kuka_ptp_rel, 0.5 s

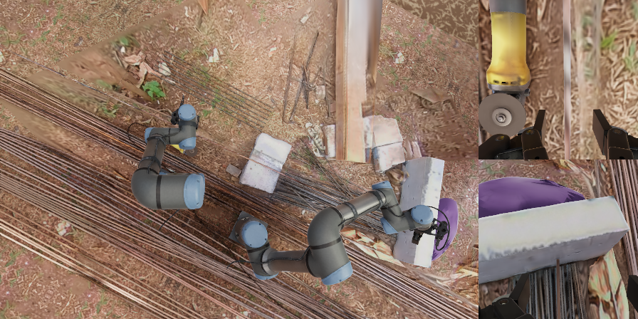R joints -134 -117 -83 -42 64 38, 372 -958 358, 0 -62 -79, -100 0 0, 88. L joints -62 -82 -145 -44 88 -65, 337 267 138, 1 -4 -100, 100 4 1, 46. Camera 0 1 1686, 20 -2 -98, 45 -89 11

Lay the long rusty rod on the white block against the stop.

END
